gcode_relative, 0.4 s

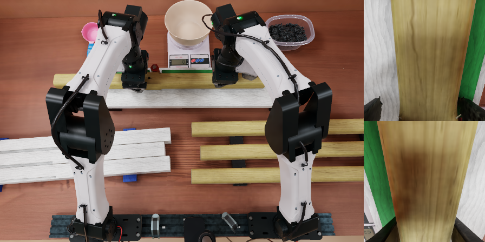R 433 -85 89, 0 13 -99, -100 2 0, 43. L 433 163 92, -2 1 -100, 100 -3 -2, 69. Camera 62 22 783, 32 1 -95, -1 -100 -2

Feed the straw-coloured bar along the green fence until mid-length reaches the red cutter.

T1 G91 G1 X-2.7 Y-22.7 Z12.0 A-3.3 B-0.9 C0.8 S68.2
T2 G91 G1 X0.7 Y-0.1 Z0.3 A0.0 B0.0 C0.0 S28.9
